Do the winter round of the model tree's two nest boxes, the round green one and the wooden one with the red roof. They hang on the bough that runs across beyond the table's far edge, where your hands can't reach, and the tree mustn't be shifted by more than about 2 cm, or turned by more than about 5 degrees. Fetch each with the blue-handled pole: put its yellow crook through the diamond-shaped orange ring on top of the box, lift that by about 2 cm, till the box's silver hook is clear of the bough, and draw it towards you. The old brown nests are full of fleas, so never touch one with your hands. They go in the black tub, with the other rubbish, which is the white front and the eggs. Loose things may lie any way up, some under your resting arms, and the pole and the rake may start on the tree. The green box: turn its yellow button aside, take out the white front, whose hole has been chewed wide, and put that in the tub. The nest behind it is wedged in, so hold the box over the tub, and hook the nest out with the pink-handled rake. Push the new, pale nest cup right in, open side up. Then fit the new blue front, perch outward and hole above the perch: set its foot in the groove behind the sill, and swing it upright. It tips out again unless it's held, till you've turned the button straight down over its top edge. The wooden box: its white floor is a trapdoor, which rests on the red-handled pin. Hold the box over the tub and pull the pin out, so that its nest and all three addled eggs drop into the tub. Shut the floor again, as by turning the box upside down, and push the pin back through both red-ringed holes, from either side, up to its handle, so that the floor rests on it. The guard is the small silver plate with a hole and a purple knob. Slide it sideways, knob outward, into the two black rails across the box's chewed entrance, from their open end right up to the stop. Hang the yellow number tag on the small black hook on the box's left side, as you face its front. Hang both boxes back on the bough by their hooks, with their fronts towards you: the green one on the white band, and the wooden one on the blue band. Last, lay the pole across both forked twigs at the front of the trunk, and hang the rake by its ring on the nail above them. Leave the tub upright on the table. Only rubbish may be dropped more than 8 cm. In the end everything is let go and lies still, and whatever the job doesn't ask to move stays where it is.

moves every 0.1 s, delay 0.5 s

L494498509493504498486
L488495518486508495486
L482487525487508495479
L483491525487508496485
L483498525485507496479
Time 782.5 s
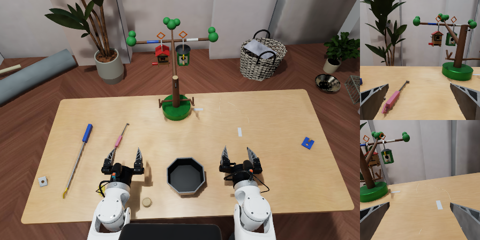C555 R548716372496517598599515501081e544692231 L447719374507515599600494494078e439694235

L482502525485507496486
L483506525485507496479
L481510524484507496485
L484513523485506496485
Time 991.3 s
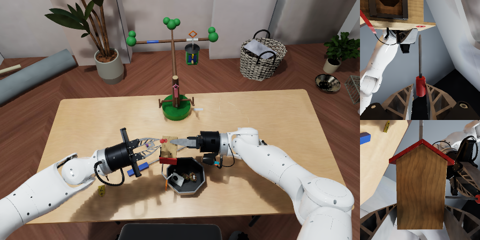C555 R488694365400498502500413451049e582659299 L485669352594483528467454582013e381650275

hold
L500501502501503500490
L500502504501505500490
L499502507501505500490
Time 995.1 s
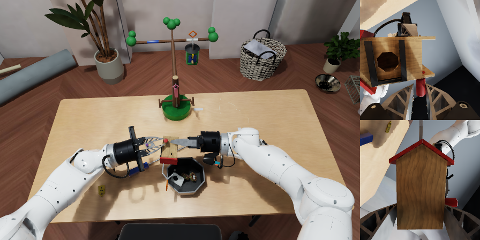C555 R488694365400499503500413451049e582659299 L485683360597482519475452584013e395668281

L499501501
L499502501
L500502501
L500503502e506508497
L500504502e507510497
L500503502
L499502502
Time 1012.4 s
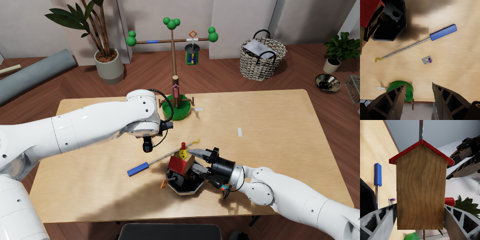C555 R504704355411512543506407537049e604652276 L471691372496594534401500488032e406617312

R520498487491508502490 L491533510499491501500
R517498486491507503490 L493533510499492501500
R517497488491508504490 L494534510499492500500
R516497488491507505490 L494534508499492500500
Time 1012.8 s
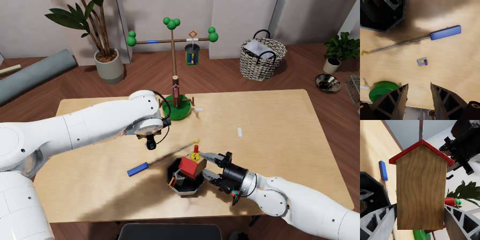C555 R513702351416517552512413548049e610645268 L468701378492595531404501472028e410620315

R513497489492506506490 L493534508499492501500
R511497489492506507490 L494535508500493501500
R510497489492505507490 L494534507500493500500
R509496489492504510490 L496521503499496500500
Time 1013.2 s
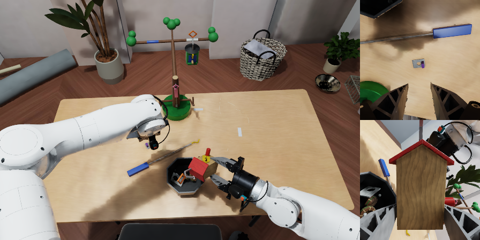C555 R523701346423521560524422557049e613638261 L464716383488595528409500459028e415627317

R508495490492504513490 L498507500
R504496491492502515490
R501496492493500517490
R497497494494498517490
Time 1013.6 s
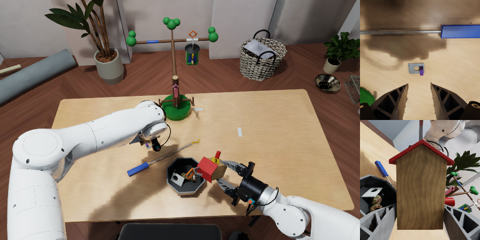C555 R527699343426520564535430562049e615634257 L462728386485595527413500450028e419633319

R493497495495497517490
R489497497495495517490
R486498498495494517490
R482498500496492517490e491528508
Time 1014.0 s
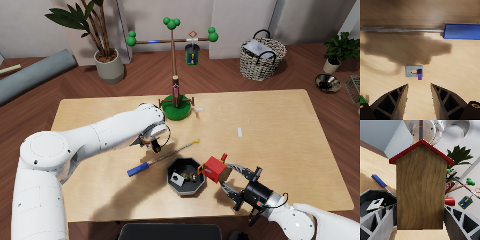C555 R529696339424508565553449568049e615635257 L462730387484595527414500449028e421635319

R479498501497491517490e489531510
R479496504498492517490
R477497504498490516490
R478497503498491515490
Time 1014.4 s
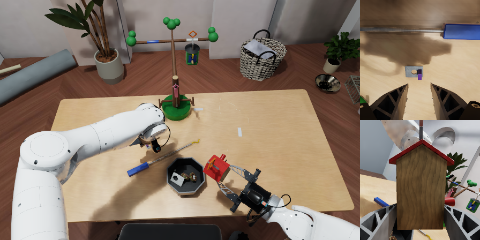C555 R524694339420491559558469575049e612642260 L462730387484595526414500450028e421635319

R482497504499493512490
R487497504499495510490
R493498503500497506490
R494498501500498505490e490516495
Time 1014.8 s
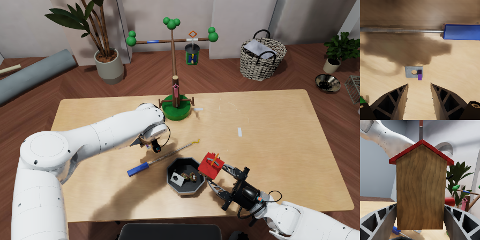C555 R517693339417475550554484583049e608652264 L462730386484595526414500450028e421635319

R493498501500497506490e489517495
R492498502499497506490
R493499502499498505490
R493499501500497505490
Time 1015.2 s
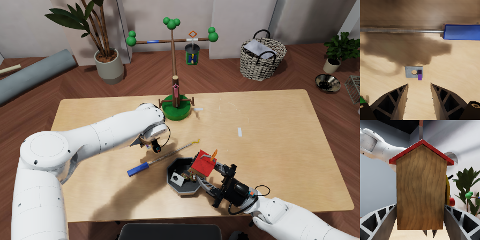C555 R510691341417463543548493587049e601664265 L462730386484595526414500450028e421635319

R492499500500497505490e485518494
R494499500500498503490e487517489
hold
hold
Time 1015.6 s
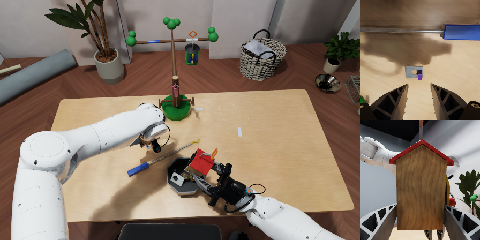C555 R508691342419457540545498589049e597669264 L462730386484595526414500450028e421635319

hold
hold
hold
hold
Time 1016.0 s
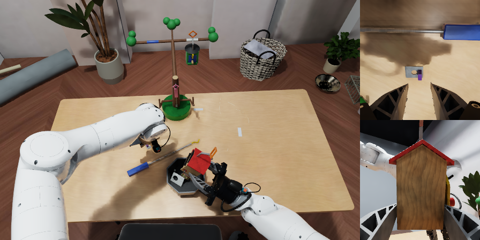C555 R506690342420454538543499590049e594673263 L462730386484595526414500450028e421635319

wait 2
L500508502
L499515503500501501500
L497514502
L497512502
L497510503
L497509502
L497507502
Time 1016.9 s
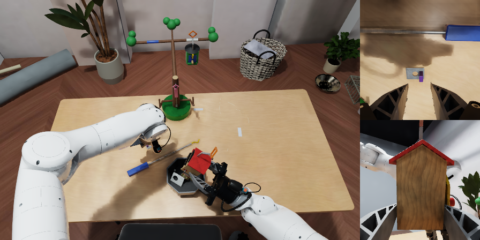C555 R506690342420454538543499590049e594673263 L462733387484595526413499450028e422637319

L498507501
L498506501
L498505501
L498505502
